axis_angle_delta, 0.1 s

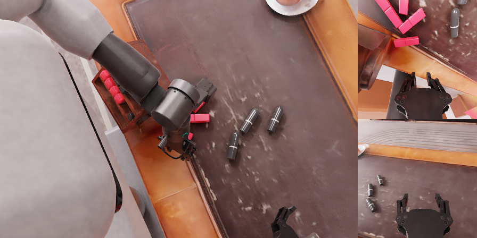R 369 -217 157, 81 14 -57, 16 -99 -2, 72. L 193 50 103, -8 -19 -98, 53 -84 12, 31. Camera 141 -73 1124, 9 19 -98, 91 -42 0

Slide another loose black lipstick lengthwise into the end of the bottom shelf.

left position: 3.5 -2.2 -3.5; rotation: 0.57 -0.33 0.76 10.6; gripper: 3.1
